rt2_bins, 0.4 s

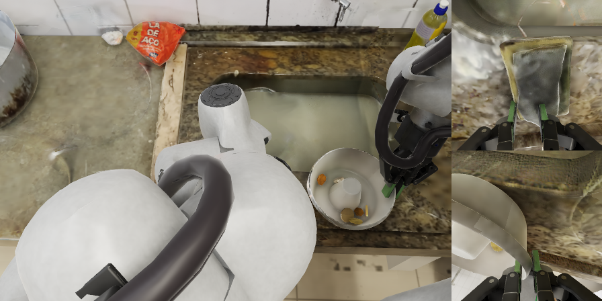R 310 -325 54, -50 26 -83, 0 -95 -30, 11. L 298 13 13, -16 -9 -98, 3 -100 8, 26. Camera -20 11 875, 46 4 -89, 3 -100 -2

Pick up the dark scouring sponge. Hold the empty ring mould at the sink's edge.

0 128 128 128 128 128 128 243 128 128 129 128 128 128 243
